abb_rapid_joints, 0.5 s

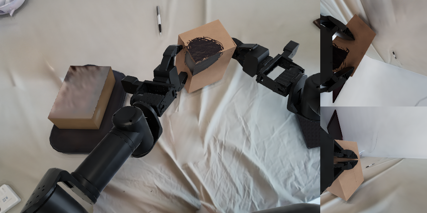R joints -28 -44 41 -62 -139 22 11, 617 -287 160, 85 47 -25, -25 -5 -97, 5. L joints -40 6 -63 -60 149 -5 4, 599 -142 153, 69 -65 -32, 49 10 87, 92. Camera 151 45 904, 37 -9 -92, -23 -97 0
T_ROB_R: MoveAbsJ [-28.3,-43.9,40.8,-61.9,-139.1,22.5,11.2], vmax, fine, tool0;
T_ROB_R: g_MoveTo 4.6;
T_ROB_L: MoveAbsJ [-40.5,6.1,-62.6,-60.3,149.4,-5.3,3.9], vmax, fine, tool0;
T_ROB_L: g_MoveTo 91.8;

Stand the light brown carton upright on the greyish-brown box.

T_ROB_R: MoveAbsJ [-22.9,-47.0,37.1,-85.4,-142.6,10.6,-0.6], vmax, fine, tool0;
T_ROB_R: g_MoveTo 4.7;
T_ROB_L: MoveAbsJ [-36.6,19.1,-58.2,-86.5,149.8,-14.8,13.4], vmax, fine, tool0;
T_ROB_L: g_MoveTo 90.2;
